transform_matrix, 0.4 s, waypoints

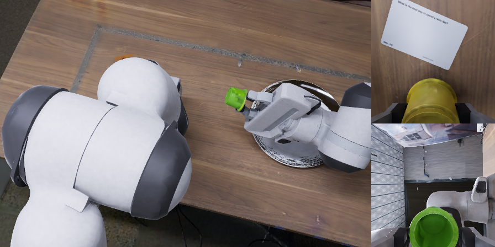R 487 31 249, -1 96 26, -2 26 -96, 49. L 470 205 36, -1 -17 -99, 100 -1 -1, 45. Camera 76 66 1042, 38 9 -92, 24 -97 0
right matrix: 1.000 -0.019 -0.006 0.487 0.011 0.262 0.965 0.031 -0.017 -0.965 0.262 0.249; gripper: 0.049
left matrix: 0.009 1.000 -0.012 0.470 0.986 -0.011 -0.169 0.205 -0.169 -0.010 -0.986 0.036; gripper: 0.045

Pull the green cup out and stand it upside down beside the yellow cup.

right matrix: 1.000 0.000 0.001 0.492 0.000 0.257 0.966 0.035 0.000 -0.966 0.257 0.241; gripper: 0.048
left matrix: -0.010 1.000 -0.005 0.478 0.983 0.008 -0.182 0.202 -0.182 -0.007 -0.983 0.022; gripper: 0.042
